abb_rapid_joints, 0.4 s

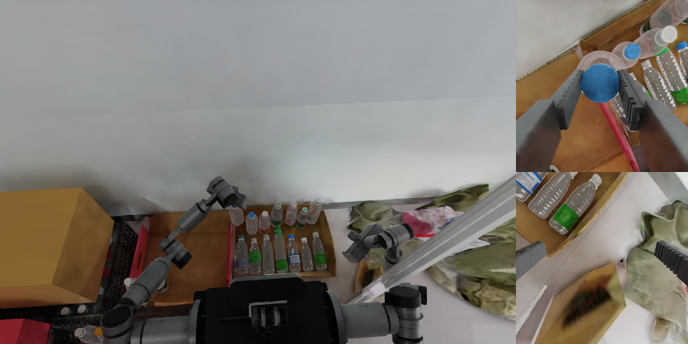R joints 123 -61 -86 -123 41 135 -23, 317 -395 299, 31 1 -95, 64 -74 20, 92. L joints -140 -103 139 -76 -25 102 -27, 526 89 329, 23 -14 -96, -50 -87 1, 28. Camera -85 27 1486, 56 -4 -83, -7 -100 0
T_ROB_R: MoveAbsJ [123.3,-60.5,-85.9,-123.3,41.0,134.9,-23.4], vmax, fine, tool0;
T_ROB_R: g_MoveTo 92.0;
T_ROB_L: MoveAbsJ [-140.3,-103.4,139.2,-75.5,-25.4,102.4,-27.2], vmax, fine, tool0;
T_ROB_L: g_MoveTo 28.0;

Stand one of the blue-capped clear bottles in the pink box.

T_ROB_L: MoveAbsJ [-130.0,-90.6,136.1,-106.1,-26.2,118.7,-35.0], vmax, fine, tool0;
T_ROB_L: g_MoveTo 0.0;
